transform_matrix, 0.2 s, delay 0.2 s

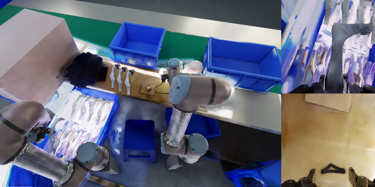R 499 -275 37, -2 -10 -99, 99 -13 0, 65. L 217 686 -42, 13 -25 -96, -4 -97 25, 37. Camera -180 22 1066, 53 -3 -85, -7 -100 -1
right matrix: 0.132 0.991 -0.016 0.499 0.986 -0.133 -0.102 -0.275 -0.103 -0.002 -0.995 0.037; gripper: 0.065
left matrix: 0.990 -0.040 0.135 0.217 -0.005 -0.968 -0.250 0.686 0.141 0.247 -0.959 -0.042; gripper: 0.037

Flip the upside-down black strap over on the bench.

right matrix: 0.131 0.991 -0.017 0.499 0.986 -0.132 -0.101 -0.275 -0.103 -0.003 -0.995 0.037
left matrix: 0.916 -0.340 0.213 0.255 -0.252 -0.900 -0.355 0.627 0.313 0.271 -0.910 0.052; gripper: 0.020
